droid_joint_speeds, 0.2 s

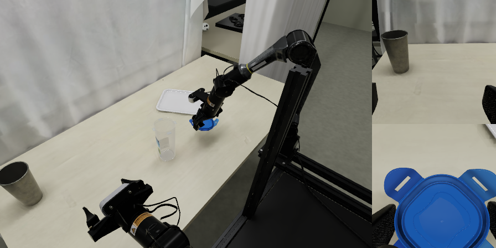R joints 29 92 -42 -22 30 48, 283 -176 78, 34 -1 -94, -1 -100 1, 87. L joints -1 0 0 10 20 -8, 179 313 201, 97 7 -24, 6 -100 -5, 99. Camera -175 397 715, 52 -53 -67, -72 -70 0

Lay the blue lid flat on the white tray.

[-0.26, 0.24, -0.33, 0.14, 0.08, -0.32, 0.35, 0.00, 0.00, 0.00, 0.00, 0.00, 0.00, 0.00]
